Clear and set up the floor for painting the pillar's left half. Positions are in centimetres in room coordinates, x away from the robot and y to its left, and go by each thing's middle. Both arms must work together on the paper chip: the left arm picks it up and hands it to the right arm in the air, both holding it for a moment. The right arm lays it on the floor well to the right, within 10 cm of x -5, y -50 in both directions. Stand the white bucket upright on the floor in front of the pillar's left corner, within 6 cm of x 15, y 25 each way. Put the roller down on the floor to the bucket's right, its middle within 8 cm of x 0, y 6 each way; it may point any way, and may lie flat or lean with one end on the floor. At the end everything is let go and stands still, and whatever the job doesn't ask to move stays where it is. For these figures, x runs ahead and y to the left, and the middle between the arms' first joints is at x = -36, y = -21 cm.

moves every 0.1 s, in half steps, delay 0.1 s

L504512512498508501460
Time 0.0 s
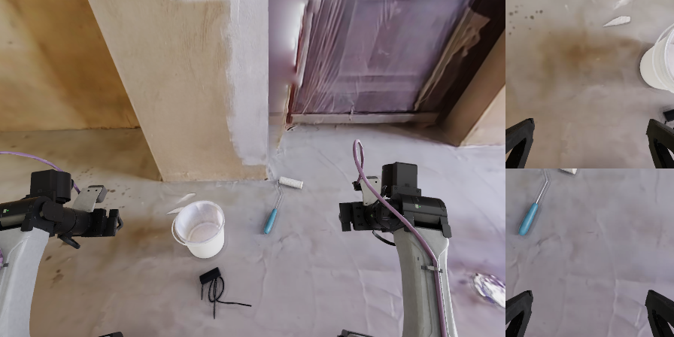C546 R571640344497584554600502503090 L394645343502590544600497501090

L507524525496516501460
L514550550494534502479
L523570568491550502500
L532586587493564501500
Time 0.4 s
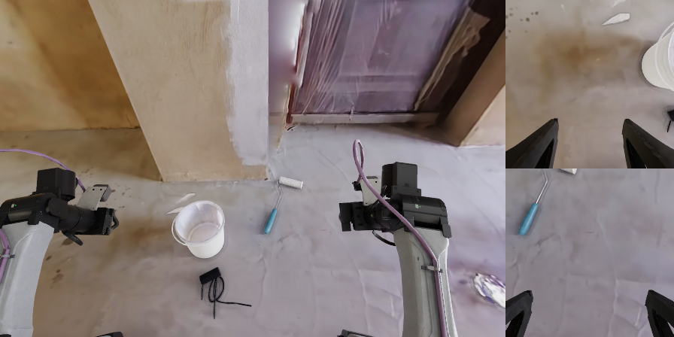C546 R571640344497584554600502503090 L395651348505592539600498491051

L538588600496572501500
L542590605499578498500
L543590606502582496500
L542584609508582494500
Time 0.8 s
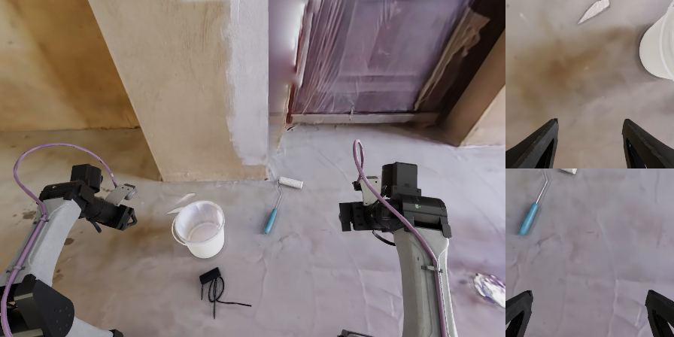C546 R571640344497584554600502503090 L400670362518595527591494459051

L543576613514584492500
L546576614517584489500
L548580613516584488500
L551584607516582485500
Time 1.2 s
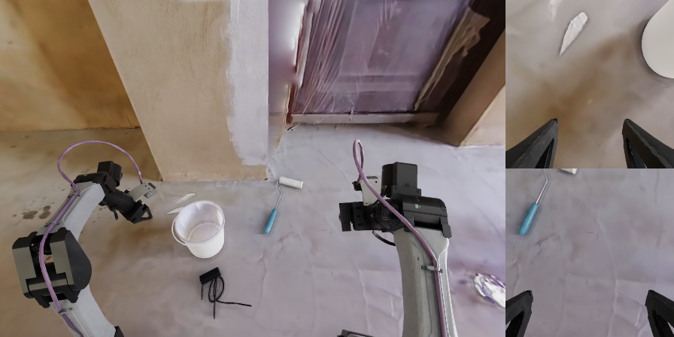C546 R571640344497584554600502503090 L405685380531593520569493428051

L552586602516582482500
L547572580514570482500
L544556559511560481500
L539536528505546483500
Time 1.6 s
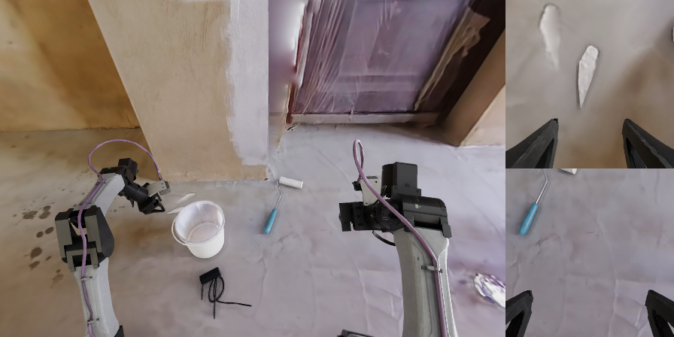C546 R571640344497584554600502503090 L409700397541590516541498409051

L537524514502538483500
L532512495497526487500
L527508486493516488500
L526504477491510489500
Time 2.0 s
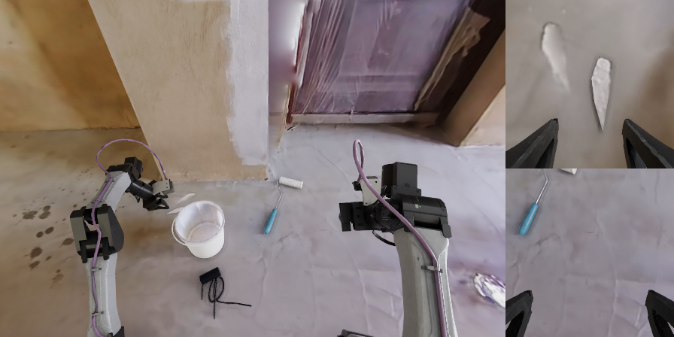C546 R571640344497584554600502503090 L411702401545588514528501404051

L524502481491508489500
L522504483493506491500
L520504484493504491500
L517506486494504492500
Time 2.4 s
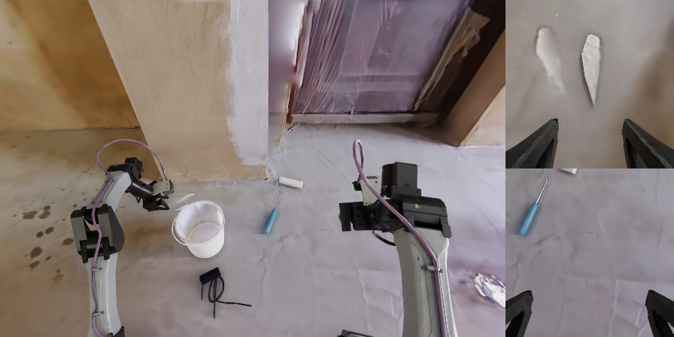C546 R571640344497584554600502503090 L412702400547587513526500404051

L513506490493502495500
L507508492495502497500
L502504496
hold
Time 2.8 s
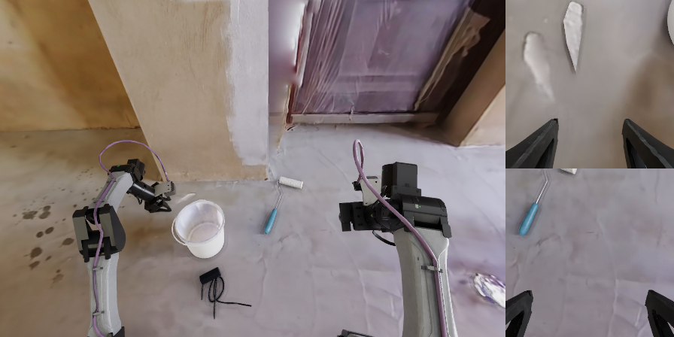C546 R571640344497584554600502503090 L414703398549586509525495403051

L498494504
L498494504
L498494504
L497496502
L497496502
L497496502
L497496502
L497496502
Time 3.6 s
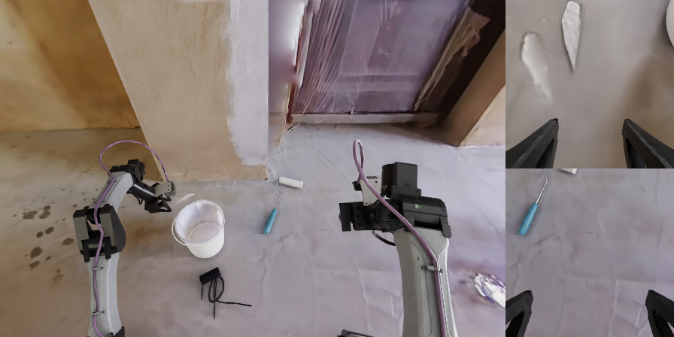C546 R571640344497584554600502503090 L414703398549586509525496403051

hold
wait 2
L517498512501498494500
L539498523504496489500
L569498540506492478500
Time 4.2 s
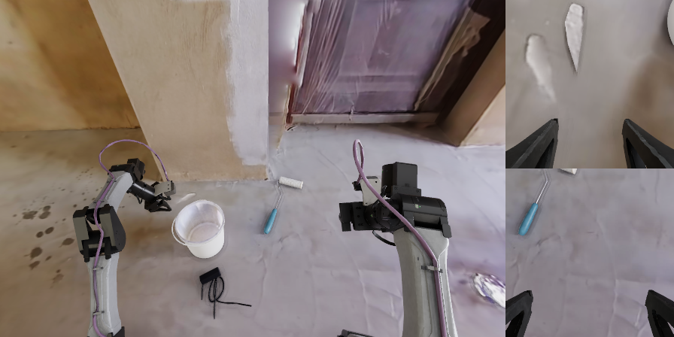C546 R571640344497584554600502503090 L415701400550586511525498403051

L596506551505490471500
L594510551504490469500
L578508548503490472500
L545506531502490480500
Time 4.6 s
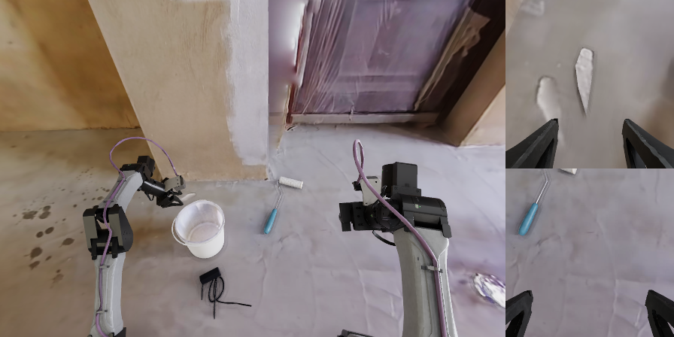C546 R571640344497584554600502503090 L429701406560579514526497404051

L522502521500492487500
L508504514499494493500
L503506508499496496500
L502510506
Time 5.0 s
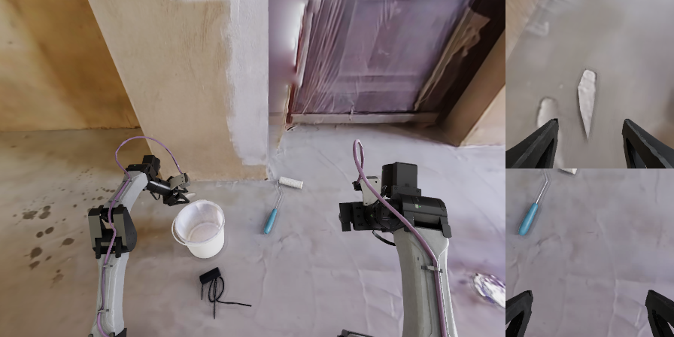C546 R571640344497584554600502503090 L431700408562577516528497404051

L504512505
L502512503
L501512502
L500510500
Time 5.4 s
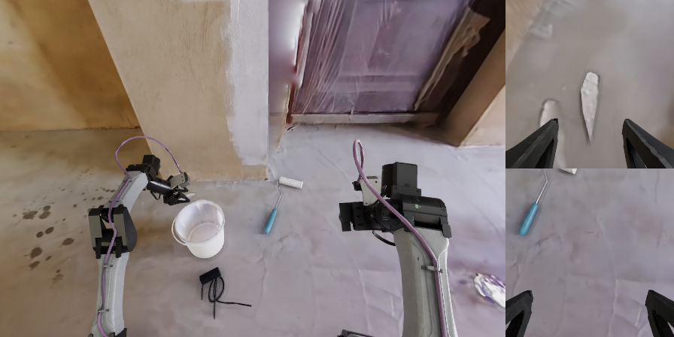C546 R571640344497584554600502503090 L432701409563576517529497404051

L500506497
hold
hold
hold
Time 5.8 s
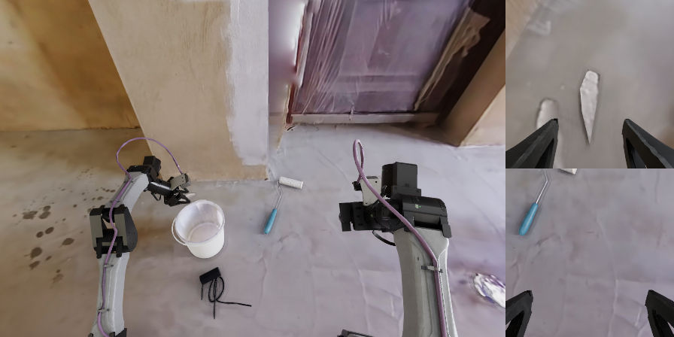C546 R571640344497584554600502503090 L432702408563576516529496404051

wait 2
L500496500
L500494500
L500494500
L515508506
L529522511
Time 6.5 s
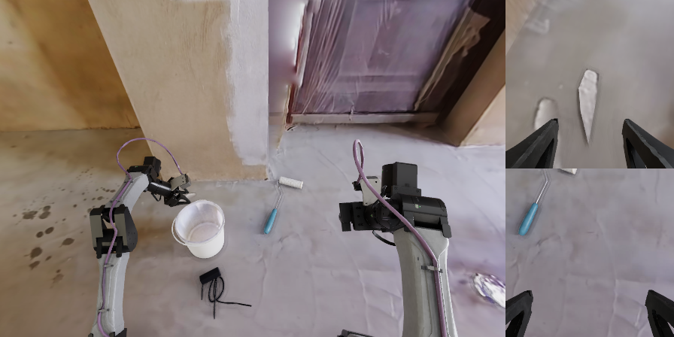C546 R571640344497584554600502503090 L432702408563576516529496405051

L545540518
L560556521
L555564518
L541566513
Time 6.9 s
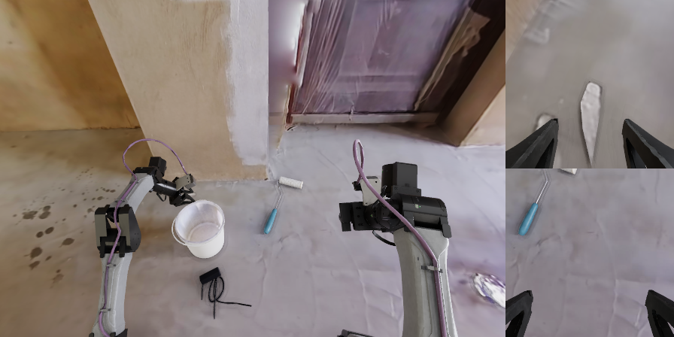C546 R571640344497584554600502503090 L439706410564575517528497404051

L516554510497494502500
L502546509500494503500
L495542509500494503500
L495538509
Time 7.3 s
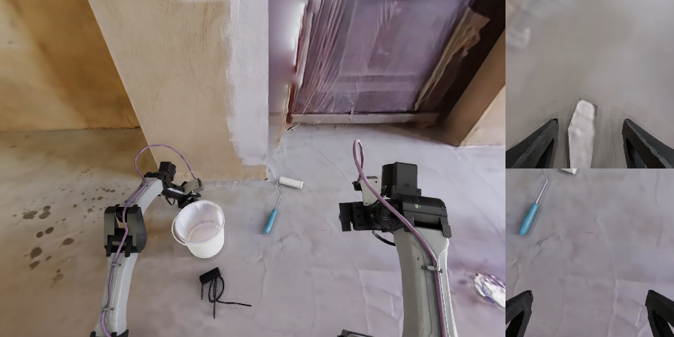C546 R571640344497584554600502503090 L443713410565575515529495404051

L493528511
L493526508
L494526502498498504495
L494526502498498504495
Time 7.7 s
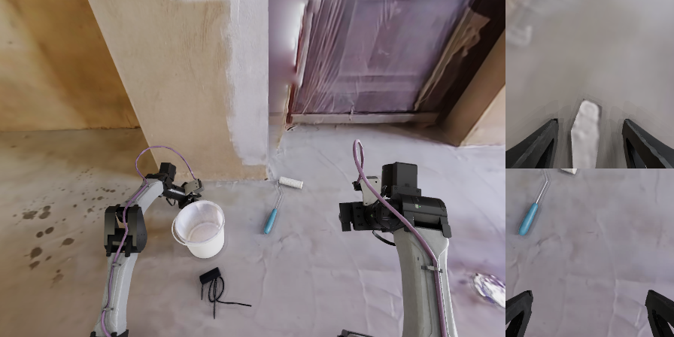C546 R571640344497584554600502503090 L443713411565574517529497404049

L494524502498498504492
L493524501497498505492
L493522501497498505492
L494516502498498504492
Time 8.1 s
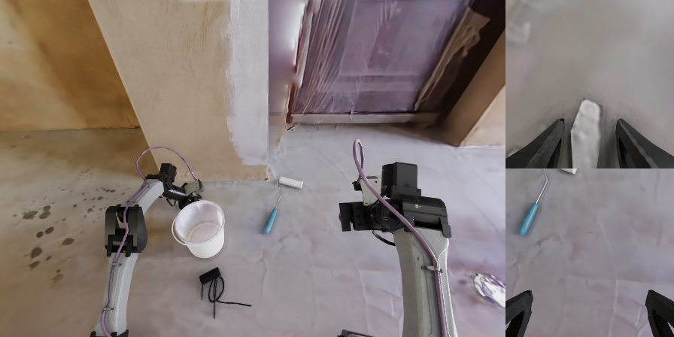C546 R571640344497584554600502503090 L443714412565574517529497404038

L494514499498498504492
L495514497495498504492
L496512495495498504492
L498512494494500502492
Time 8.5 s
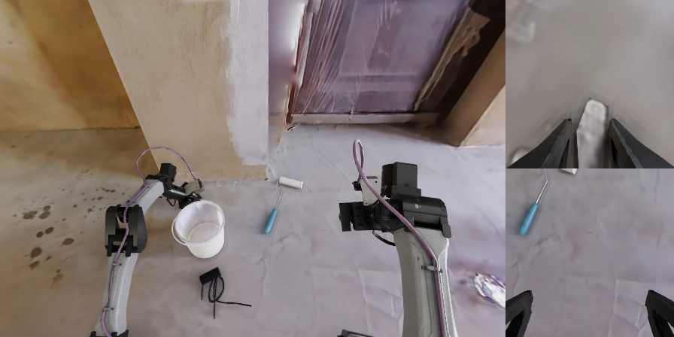C546 R571640344497584554600502503090 L442714413564575519530499405026

L498512494496500501492
L498512491496500501492
L499510493496500501495
L498510491496500501495
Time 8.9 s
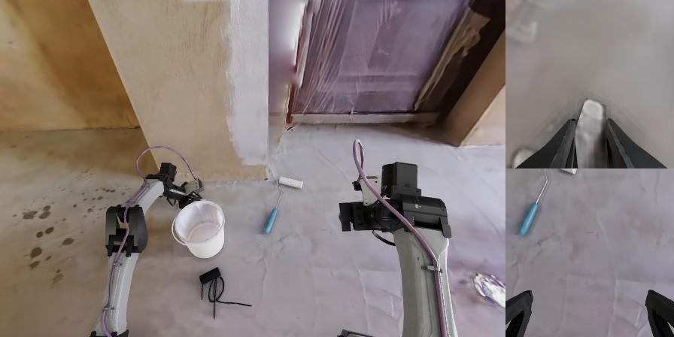C546 R571640344497584554600502503090 L442714413564575519530498405023

L498498491496500501506
L498484491
L497464490
L497442487
L499434488
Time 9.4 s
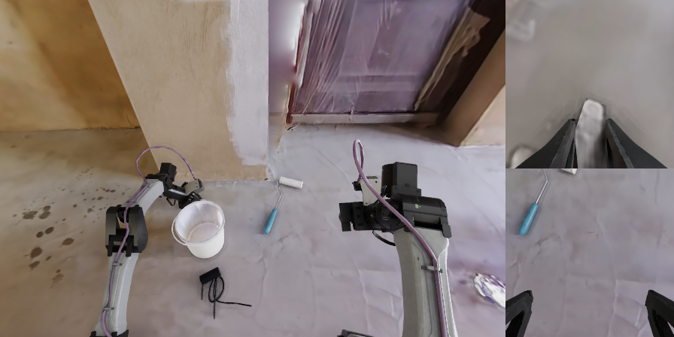C546 R571640344497584554600502503090 L442714411563576516530496405023

L499424496
L501426504509502498500
L503426510513502497500
L504426518516502495500
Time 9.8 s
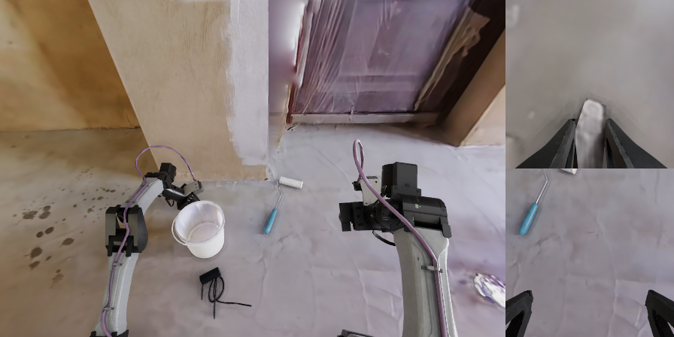C546 R571640344497584554600502503090 L441714408562578512531490405023

L505428519518502496500
L505426519518502496500
L505426519518502496500
L503428520518502496500
L504432522518502496500
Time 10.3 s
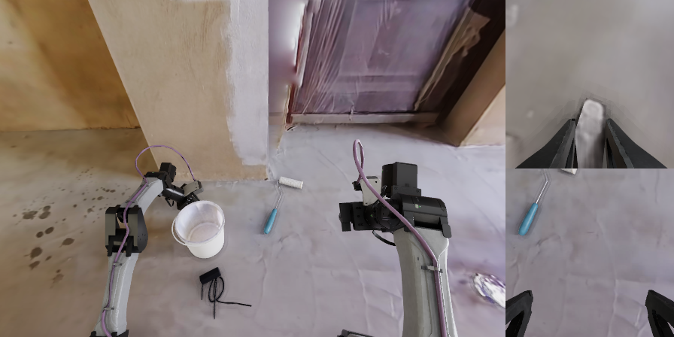C546 R571640344497584554600502503090 L441712408562578512531490405023

L505446519515502496500
L503470510509502495500
L504496502
L503510498
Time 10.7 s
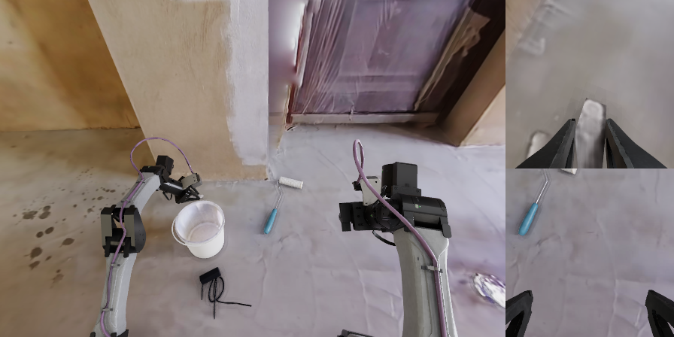C546 R571640344497584554600502503090 L441704411562577517530497405023

L503514498
L502514499
L500514497
L499514498
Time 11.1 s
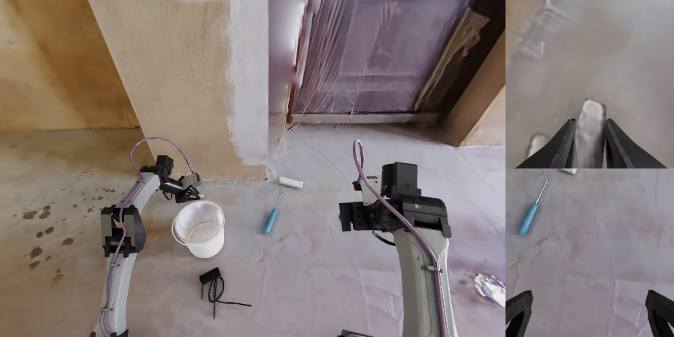C546 R571640344497584554600502503090 L442703411563576517530497405023

L499516498
L499516498
L500516497
L500516497
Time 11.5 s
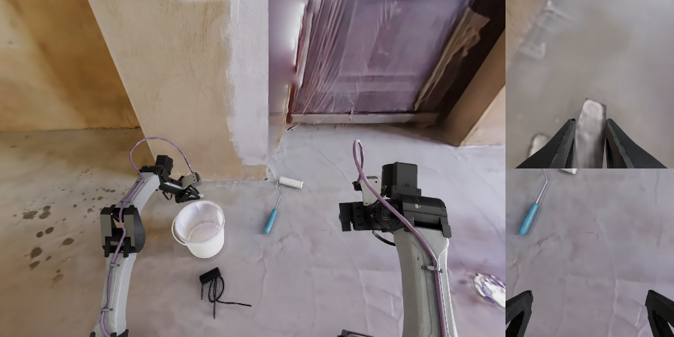C546 R571640344497584554600502503090 L442703411563575517530497405023

L500514497
L500510497
L500510497
L502508499
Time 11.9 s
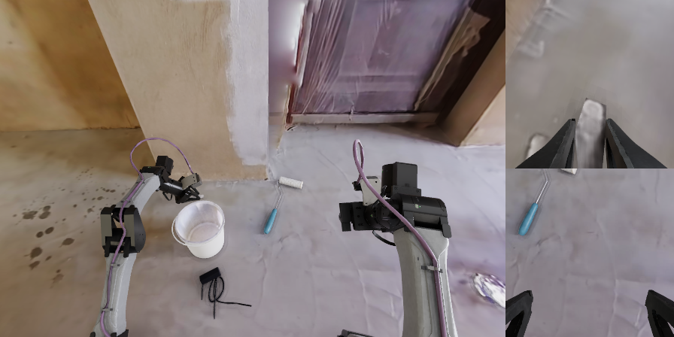C546 R571640344497584554600502503090 L442704411563575517530496405023

L500506500
L500504500
hold
L501494502
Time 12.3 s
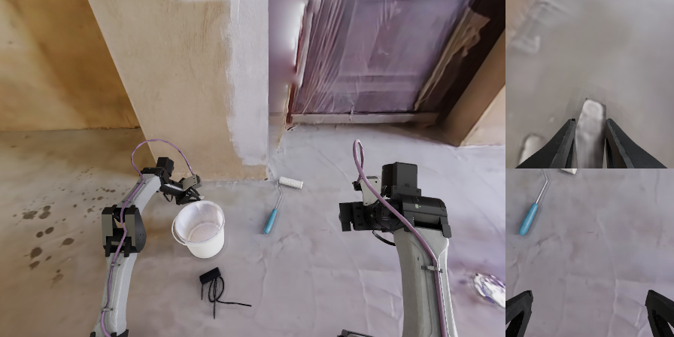C546 R571640344497584554600502503090 L442706410563576516530495405023

L501492502
L501492502
R486498498507496505460 L494474499
R472494497515492509460 L488456497
R440488491529482518479 L480422490
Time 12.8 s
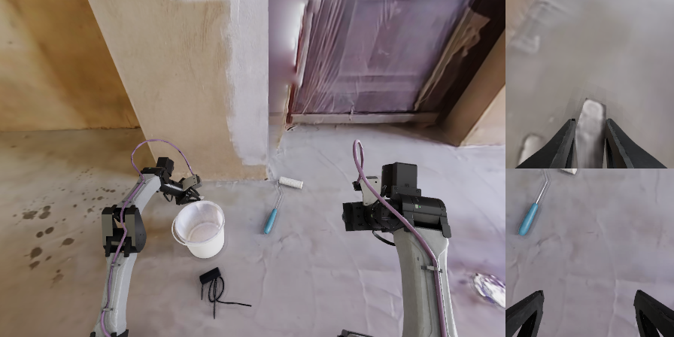C546 R571640344497584554600502503061 L442705410563576516530495405023

R413476490541474526500 L473398485
R391464491551466536500 L472368471
R382458496556460542500 L472348458
R378456500556454545500 L480358439499500498500
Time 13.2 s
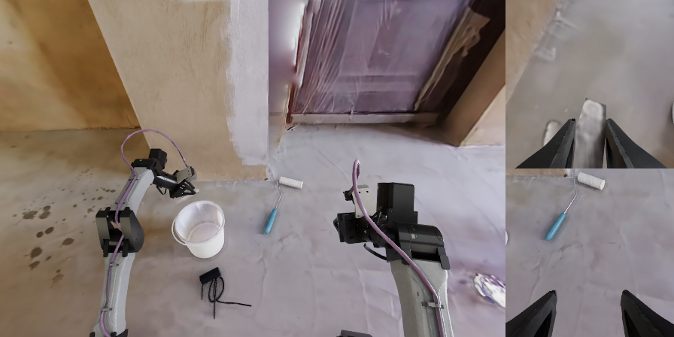C546 R557639339478570568597513519050 L437688411563575519531499405023

R374454502554450546500 L485380423
R373448500554446546500 L487408406492498493500
R374444498553444545500 L490394409505496491500
R375440494550442544500 L489376405519494485500
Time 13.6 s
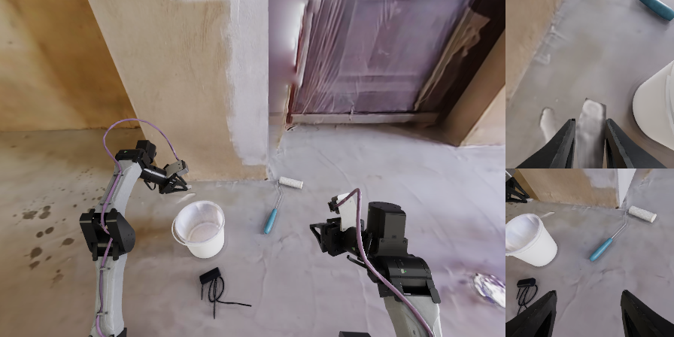C546 R539638337448547571585526545050 L435676397564576514531491406023

R376436491550438544500 L488354413534492478500
R378436487549436543500 L490350409536492472500
R381436481548434541500 L490352403534492466500
R383432477548434539500 L499358399530496461500
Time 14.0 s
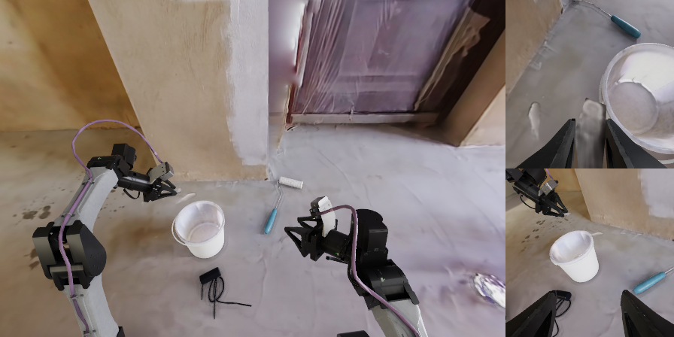C546 R520635335421522557561530573050 L431656381571566526535499406023

R386430475547432537500 L506364391528498458500
R388436474546432533500 L527368385524504453500
R393440470545432531500 L542370378522508450500
R404444466542438528500 L566378380519514447500
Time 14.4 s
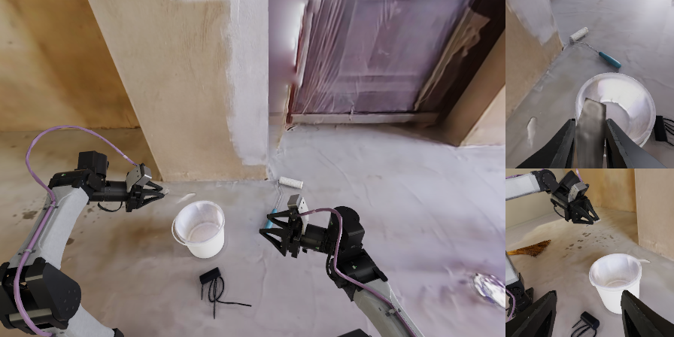C546 R502631334404502529529525592050 L432637364582547534537502407023

R419442462543442525500 L581388383516518446500
R439448464537454522500 L584408403513520452500
R454450470532462518500 L585420420511522456500
R476450476525476513500 L578432441510520464500
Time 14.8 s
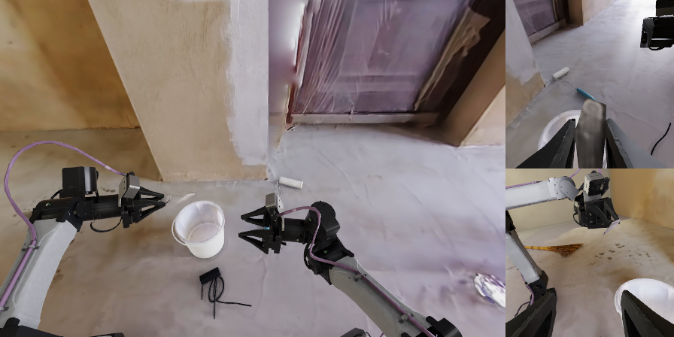C546 R490628331400491504502515599050 L444624347593524529530500405023

R488456481520486510500 L574442452508518468500
R497468487513494507500 L576442458511518471500
R497478490508496504500 L579444455511518471500
R497482492505496503500 L594442454511518471500
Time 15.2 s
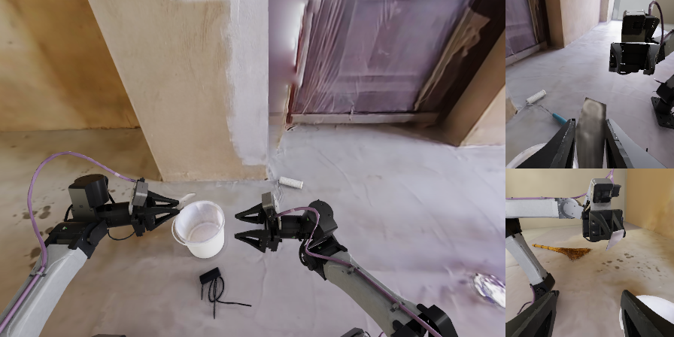C546 R489625329401488498497508600050 L457621339598511517518495402023

R498486494 L604442454512518470500
R498486497 L606444460512516470500
R499490498 L599448468512512470500
R497496500 L577456485510504474500
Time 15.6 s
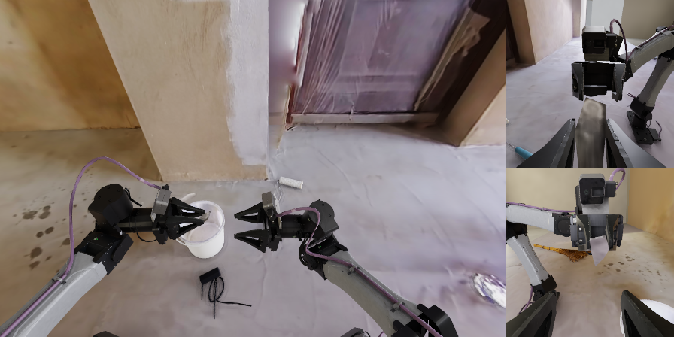C546 R489623328401486496495506600050 L475617329600500498498495400023

L559464494508498478500
L528468501508492481500
R500504503 L511472504507490487500
R500502503 L499478508505488491500
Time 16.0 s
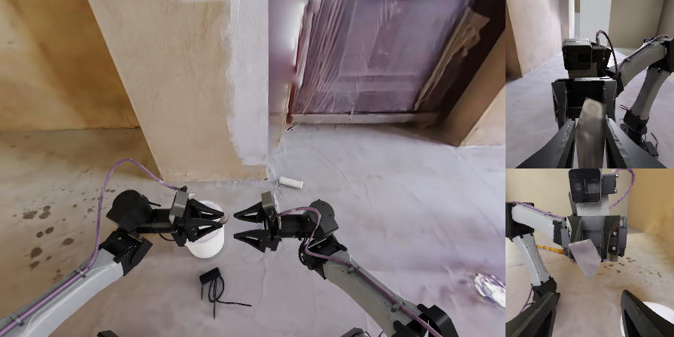C546 R488622328401486496495506600050 L482615327600493495494497400023

L499482508504490492500
L498484507504490492500
L498484507504490492500
L498490504503492495500
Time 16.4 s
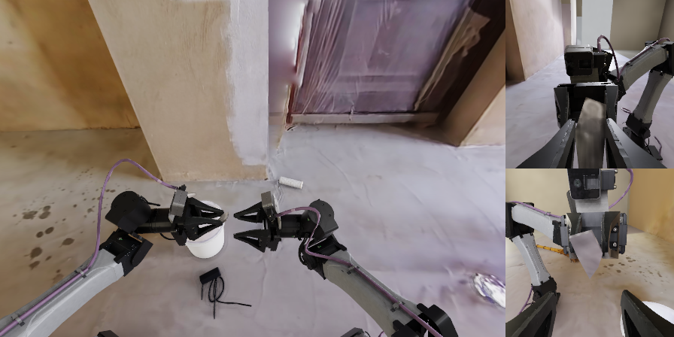C546 R488623328401486496495506600050 L482614328600492497497498400023

L498492501502496496500
L499494498
L499494496
L499498496
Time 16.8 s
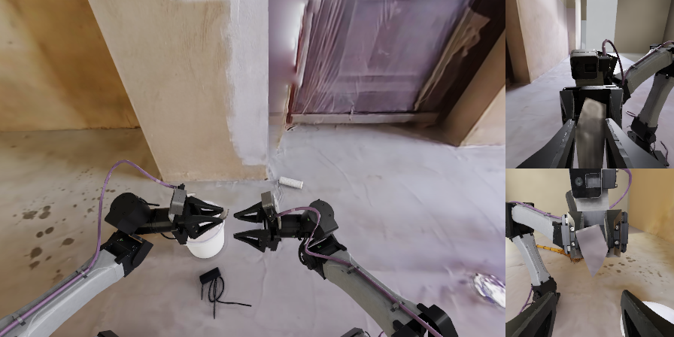C546 R488623328401486496495506600050 L482613329599490499499498400023

L499498496
L499498496
hold
hold
hold
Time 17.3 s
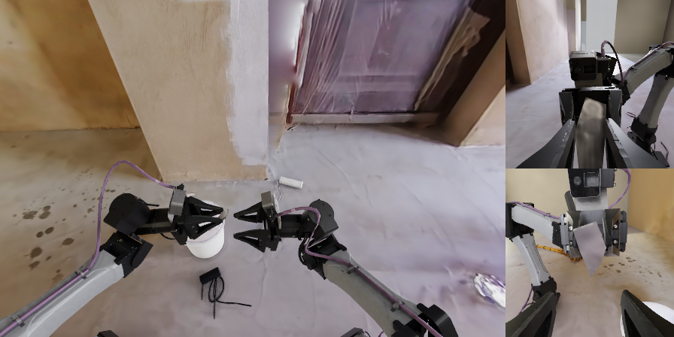C546 R488623328401486496495506600050 L482612328599490499499499400023

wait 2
R481498502
R461494502502502499500
R443492502
R440494504504506499500
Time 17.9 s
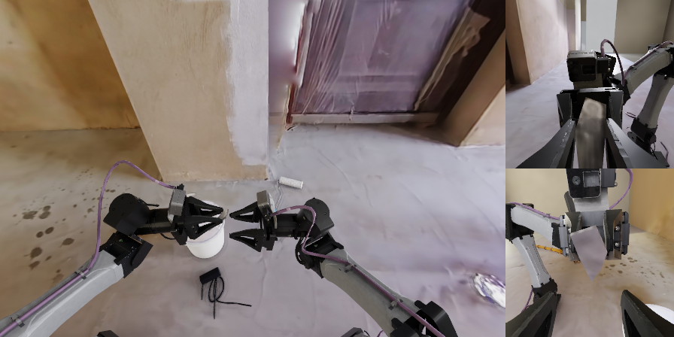C546 R483621327401487494493506600050 L482612328599490499499499400023

R448500508503508498500
R453502511502508499500
R472502509502506499500
R486502508503506500500
